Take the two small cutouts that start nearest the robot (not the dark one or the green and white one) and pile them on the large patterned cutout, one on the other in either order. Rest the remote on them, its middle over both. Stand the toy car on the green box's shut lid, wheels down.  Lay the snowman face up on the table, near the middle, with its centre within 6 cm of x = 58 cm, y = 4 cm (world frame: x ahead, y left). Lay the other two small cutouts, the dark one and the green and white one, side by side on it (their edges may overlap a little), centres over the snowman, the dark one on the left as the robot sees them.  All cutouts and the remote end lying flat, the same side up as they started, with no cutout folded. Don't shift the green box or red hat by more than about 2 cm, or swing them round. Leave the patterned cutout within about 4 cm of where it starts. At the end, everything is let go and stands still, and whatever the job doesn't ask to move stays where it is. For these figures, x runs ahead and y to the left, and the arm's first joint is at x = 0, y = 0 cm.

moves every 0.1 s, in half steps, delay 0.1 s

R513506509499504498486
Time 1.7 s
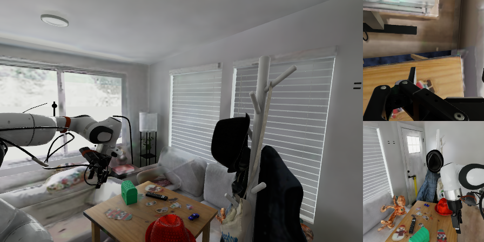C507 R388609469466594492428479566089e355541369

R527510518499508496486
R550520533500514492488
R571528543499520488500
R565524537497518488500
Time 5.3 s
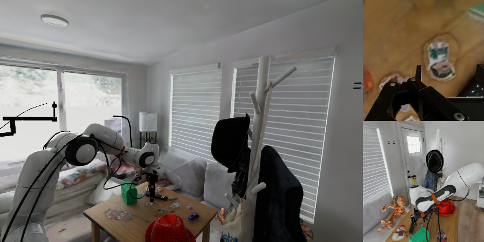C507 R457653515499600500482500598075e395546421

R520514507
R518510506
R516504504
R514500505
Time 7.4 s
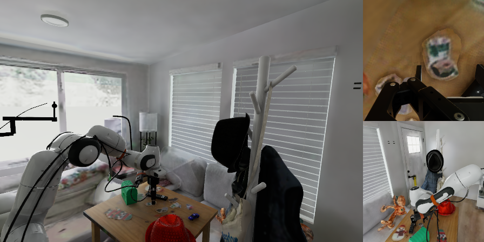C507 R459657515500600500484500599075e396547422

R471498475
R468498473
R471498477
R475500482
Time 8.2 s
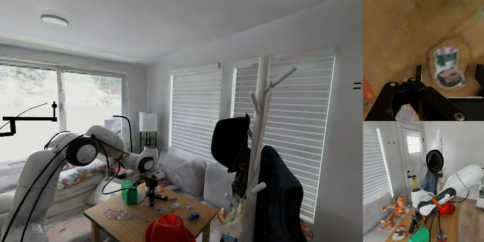C507 R457659512500600500484500599075e395546421

R483504490
R483506490
R483506492
R483510490
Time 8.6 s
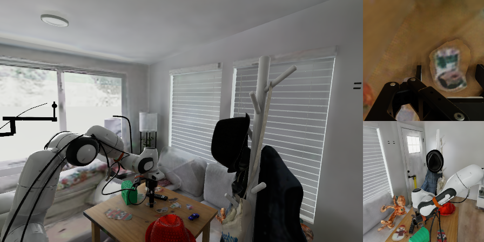C507 R457660512500600500484500599075e395546421

R483512490
R500500500
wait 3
R493502496
R486502493
R486502493
R486502493
R486502493
R486502493
R486502493499500502471
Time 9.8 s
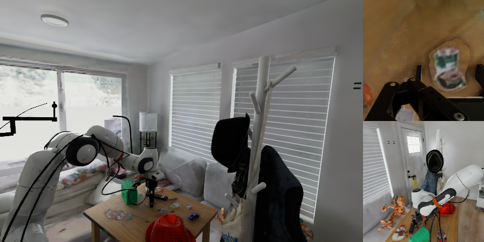C507 R457660512500600500484500599075e395546421

R486502493499500502471
R488502493499500502473
R491508490499500502483
R491512490499500502493
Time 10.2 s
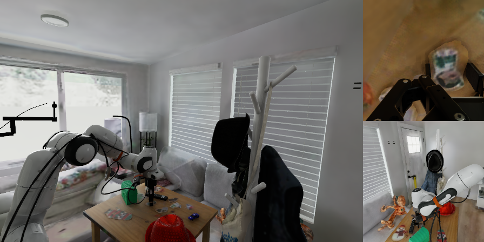C507 R456658513501600501484500599050e394546420

R494512491
R494512491
R494512491
R494512491
R494512491
R494512491
R494512491
R494504491
R494494491
R494480491
R494464493
R494458493
R497450497
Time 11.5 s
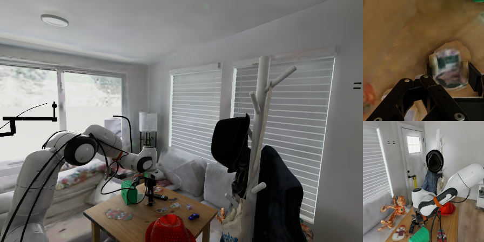C507 R456658512501600500484501599050e394545419

R498454501
R499462502
R499470504
R500476506
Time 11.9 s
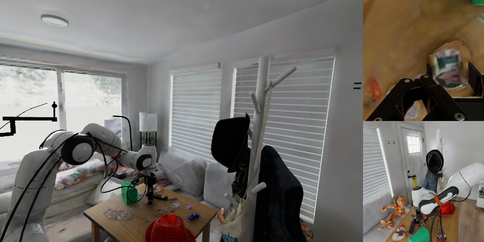C507 R456655511501600499484501599050e393544418

R500478506
R500478506
R500478506
R502482506
R501490504
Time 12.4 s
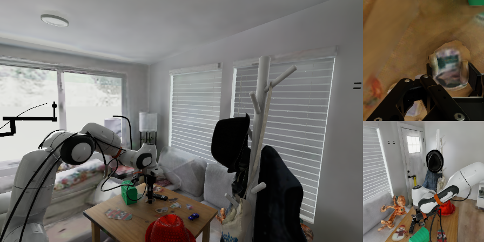C507 R455652511500600500485500599050e393544418

hold
hold
R500504500
R502504499
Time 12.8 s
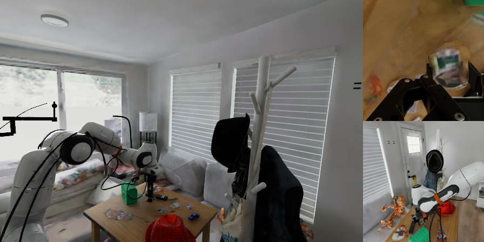C507 R455652512500600500484500599050e392544418

R502504501
R502504501
R502504499
R502504501
R502504501
R502504501
hold
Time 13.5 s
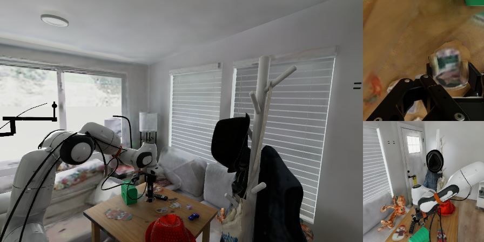C507 R455652512500600500483500599050e392544418

hold
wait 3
R495496487
R487494474500498500490
R472492447500496500490
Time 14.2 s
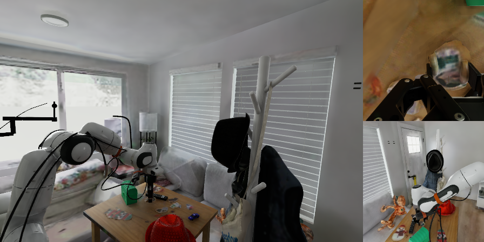C507 R455652511500600500483500599050e392544417

R459486422500494500490
R462484425
R455482415501494498490
R452484409501492498490
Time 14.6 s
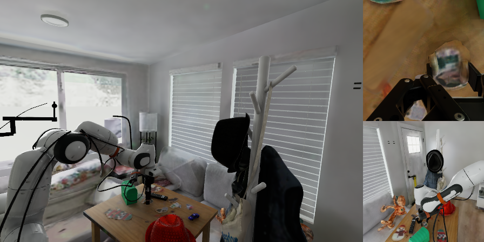C507 R451651504498600499481501598050e388541412

R448490404503492497490
R437492407503492497490
R428494413505492495490
R424494423505492495490
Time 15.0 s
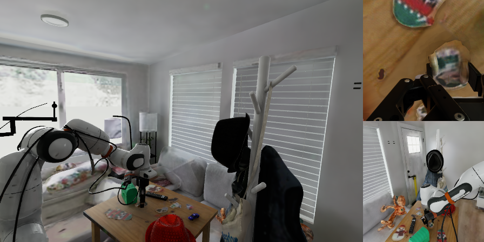C507 R444651493497600498476502597050e381538404

R412494440505492495490
R402496455505490495490
R398496467505490495490
R402498472505492495490
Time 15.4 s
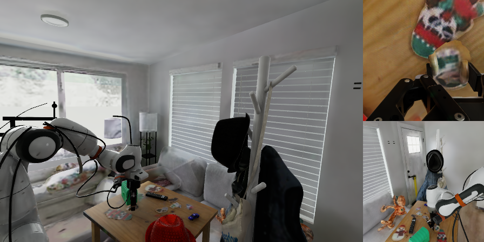C507 R431650487497600497471502596050e373537396

R412500473505494495490
R426502476507496494490
R447502479507500494490
R460510481505502495490
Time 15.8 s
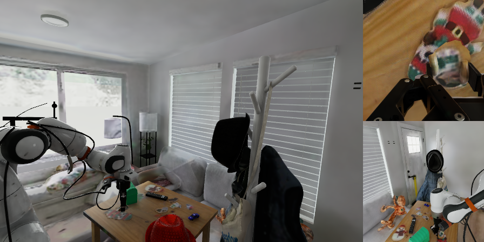C507 R419650485497600498466501594050e367536391

R469516483505502495490
R474520486505502495490
R476520488505504495490
R481512490505504495490
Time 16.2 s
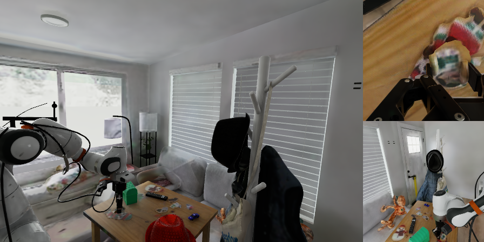C507 R416653484498600498465501594050e365536389

R485512491505504495490
R490512492505504495490
R492516494505504495490
R492518494503504495490
